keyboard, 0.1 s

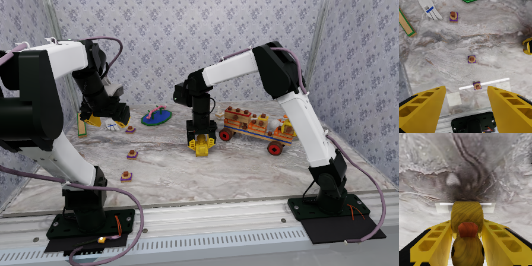R 6 473 731, 0 100 -1, 100 0 7, 42. L -268 344 655, 5 93 37, 99 0 -13, 70. Camera 510, 0 50 87, 100 0 0

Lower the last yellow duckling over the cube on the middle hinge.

R> r3 x42
